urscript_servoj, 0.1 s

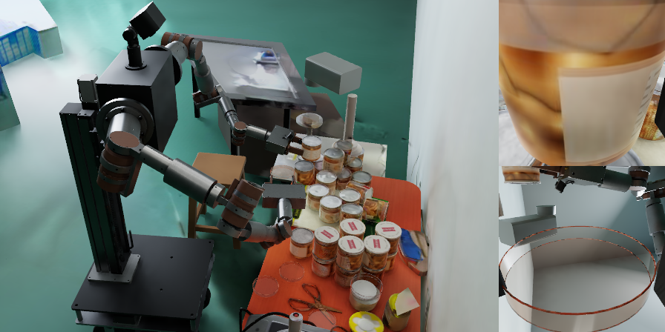R joints -21 60 -25 -72 -146 47 36, 460 -75 256, -8 99 -6, -100 -8 2, 70. L joints -83 -59 141 -107 72 52 -99, 529 297 163, 96 -20 -18, -21 -98 1, 72. Camera 493 -1562 1330, -8 82 -56, 99 10 0
servoj([-0.3598, 1.0538, -0.4372, -1.2633, -2.5533, 0.8234, 0.6285]) # right
rq_move(9) # right
servoj([-1.4540, -1.0350, 2.4575, -1.8696, 1.2630, 0.9161, -1.7213]) # left
rq_move(1) # left

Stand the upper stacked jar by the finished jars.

servoj([-0.3480, 1.1463, -0.4545, -1.1866, -2.5514, 0.8502, 0.6519]) # right
rq_move(13) # right
rq_move(48) # left
